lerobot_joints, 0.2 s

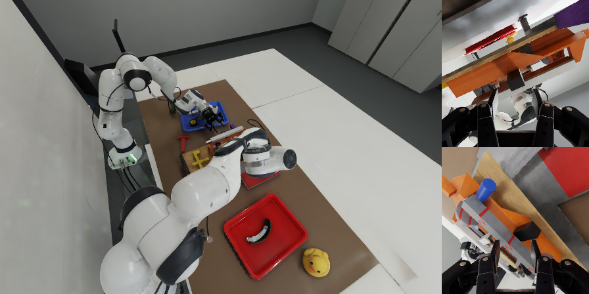R joints 3 16 14 -104 45 123 31, 601 -88 179, -2 67 -74, -64 -58 -50, 43. L joints -13 24 12 -120 -96 88 -10, 569 175 135, 9 -100 0, 90 9 43, 50. Camera 245 -528 951, 26 55 -79, 90 -43 0
{"right_j1.pos": 2.6, "right_j2.pos": 16.4, "right_j3.pos": 14.2, "right_j4.pos": -103.8, "right_j5.pos": 45.2, "right_j6.pos": 123.3, "right_j7.pos": 31.3, "right_grip.pos": 50, "left_j1.pos": -13.5, "left_j2.pos": 24.0, "left_j3.pos": 12.4, "left_j4.pos": -120.5, "left_j5.pos": -96.0, "left_j6.pos": 87.7, "left_j7.pos": -9.9, "left_grip.pos": 57}

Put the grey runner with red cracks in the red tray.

{"right_j1.pos": 6.7, "right_j2.pos": 17.3, "right_j3.pos": 13.5, "right_j4.pos": -97.5, "right_j5.pos": 31.9, "right_j6.pos": 122.1, "right_j7.pos": 35.2, "right_grip.pos": 49, "left_j1.pos": -12.3, "left_j2.pos": 26.3, "left_j3.pos": 12.8, "left_j4.pos": -117.7, "left_j5.pos": -93.0, "left_j6.pos": 85.4, "left_j7.pos": -23.3, "left_grip.pos": 57}
